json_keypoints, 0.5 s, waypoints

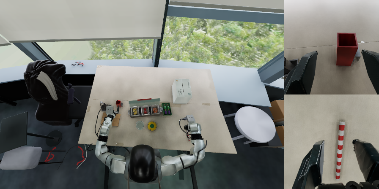R 258 -339 48, 19 5 -98, 14 -99 -2, 39. L 402 244 93, 92 -10 -37, -10 -100 1, 59. Camera 62 0 1050, 43 2 -90, 3 -100 -1
{"right": {"points": [234.8, -344.9, 165.2, 253.8, -310.1, 48.1, 262.4, -368.8, 47.1]}, "left": {"points": [291.4, 255.1, 137.7, 398.2, 204.5, 93.2, 406.0, 282.8, 92.4]}}

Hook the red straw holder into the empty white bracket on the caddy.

{"right": {"points": [233.8, -349.0, 165.7, 252.9, -316.0, 48.0, 260.8, -375.9, 48.0]}, "left": {"points": [298.4, 246.5, 129.4, 403.0, 189.6, 86.9, 415.4, 268.4, 86.6]}}
